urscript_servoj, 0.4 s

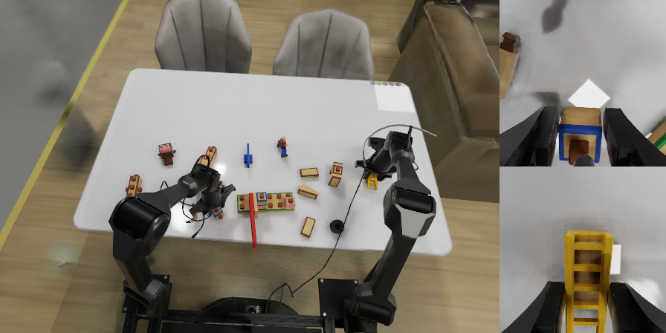R joints -13 127 -102 0 64 -3, 438 -384 28, 1 0 -100, -10 -100 0, 30. L joints -26 108 -62 1 50 -69, 278 156 25, 1 -1 -100, 62 -78 1, 32. Camera -101 13 960, 51 4 -86, 7 -100 0
servoj([-0.2204, 2.2190, -1.7834, -0.0020, 1.1257, -0.0584]) # right
rq_move(174) # right
servoj([-0.4453, 1.8802, -1.0815, 0.0165, 0.8733, -1.1998]) # left
rq_move(171) # left

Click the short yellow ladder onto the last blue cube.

servoj([-0.2082, 2.1850, -1.8219, -0.0227, 1.1649, -0.0789]) # right
rq_move(255) # right
servoj([-0.4291, 1.8218, -1.1290, -0.0036, 0.9642, -1.1831]) # left
rq_move(255) # left
